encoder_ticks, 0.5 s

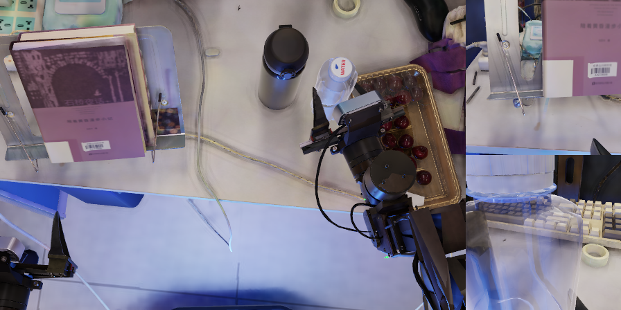R joints 13 115 30 81 -6 0, 435 -177 90, 93 34 -11, 34 -94 0, 54. L joints -1 0 2 -12 0 0, 237 281 125, 97 -10 -24, -9 -100 4, 88. Camera 145 -16 1031, 19 0 -98, -2 -100 0
2192,3351,2393,2964,1985,2046,54,2032,2053,2067,1908,2052,2043,88

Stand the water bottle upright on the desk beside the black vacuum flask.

2193,3371,2395,2986,1986,2048,77,2032,2053,2067,1908,2052,2043,88
